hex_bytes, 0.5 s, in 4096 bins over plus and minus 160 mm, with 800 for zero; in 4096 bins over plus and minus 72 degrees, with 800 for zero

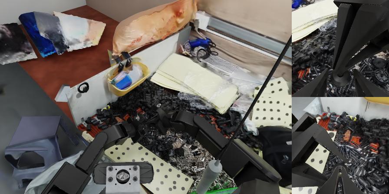R 40 726 552, -74 57 36, 44 0 90, 5. L 30 747 551, 75 37 55, 50 23 -83, 43. Camera 855, 2 71 70, 100 -3 0

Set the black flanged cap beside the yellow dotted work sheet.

7FF7FF8017FE7FC805FFF7FE7FE8058068007FAFFF
